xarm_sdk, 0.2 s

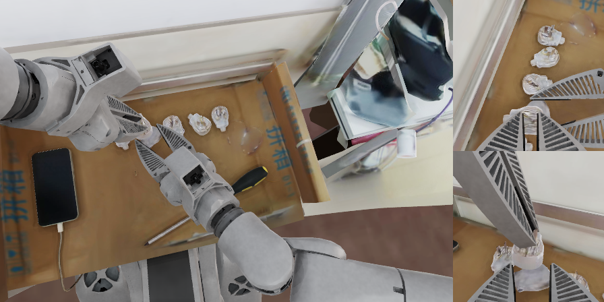R 603 -5 52, 75 44 -50, 51 -86 1, 44. L 619 12 102, 14 -33 -93, -93 -37 -1, 16. Camera 444 -53 588, 20 -19 -96, -18 -97 15
right.set_servo_cartesian([602.8, -5.4, 51.7, 179.4, -60.1, 31.3])
right.set_gripper_position(314)
left.set_servo_cartesian([618.9, 12.2, 102.1, -179.7, -21.0, -68.3])
left.set_gripper_position(113)

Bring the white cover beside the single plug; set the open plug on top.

right.set_servo_cartesian([606.4, 2.6, 40.6, 179.8, -59.6, 27.0])
right.set_gripper_position(286)
left.set_servo_cartesian([618.0, 12.9, 101.1, -179.7, -21.0, -68.2])
left.set_gripper_position(85)
